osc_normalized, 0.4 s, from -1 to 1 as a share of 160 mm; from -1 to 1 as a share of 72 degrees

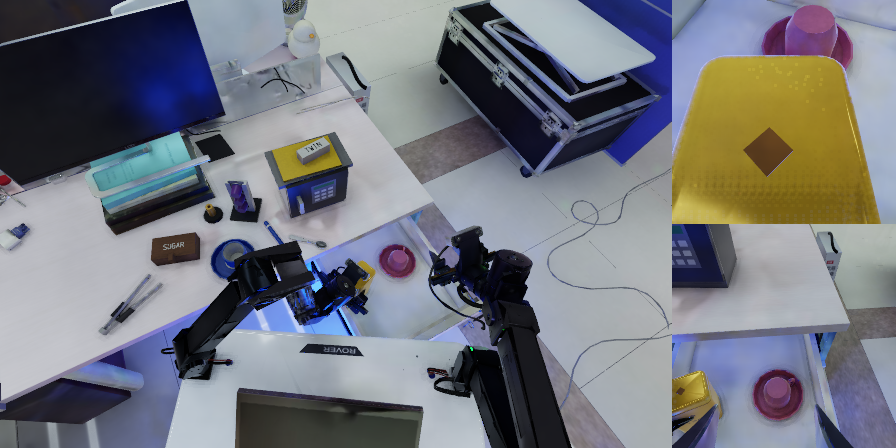R 261 -247 141, 78 39 -50, 44 -90 -1, 55. L 247 -55 -92, 58 -48 -66, -63 -77 0, 58. Camera -105 -2 873, 50 1 -87, 6 -100 2

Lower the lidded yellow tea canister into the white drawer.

[0.000, 0.000, 0.000, 0.000, 0.000, 0.000, -0.25, -0.015, 0.001, 0.004, -0.006, -0.002, 0.000, -0.77]
